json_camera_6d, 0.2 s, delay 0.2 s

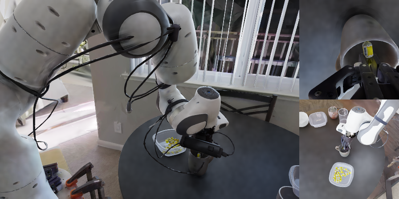R 217 227 859, 10 73 68, -89 -24 38, 13. Camera 660, 2 -91 -42
{"arm": {"position": [0.217, 0.227, 0.859], "rotation": [-0.441, 0.640, -0.629, -0.893, -0.238, 0.383], "gripper": 0.013}}

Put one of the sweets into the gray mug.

{"arm": {"position": [0.225, 0.242, 0.868], "rotation": [-0.411, 0.662, -0.627, -0.902, -0.196, 0.385], "gripper": 0.000}}
